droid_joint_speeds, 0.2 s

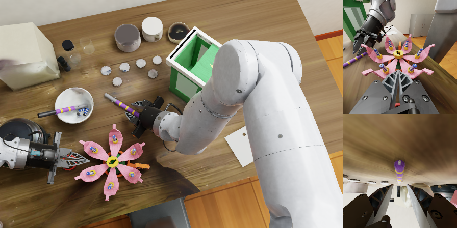R joints -5 -83 -74 -93 -67 46 23, 419 -11 31, 61 55 -56, -67 74 0, 29. L joints 21 -42 38 -66 -56 -46 -55, 291 152 52, -27 -83 -49, -95 31 0, 0. Camera 142 -34 870, 26 -11 -96, -27 -96 4

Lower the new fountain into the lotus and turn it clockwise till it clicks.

[-0.11, 0.01, 0.02, 0.11, -0.03, -0.01, -0.01, 0.64, 0.00, 0.00, 0.00, 0.00, 0.00, 0.00, 0.00, 1.00]
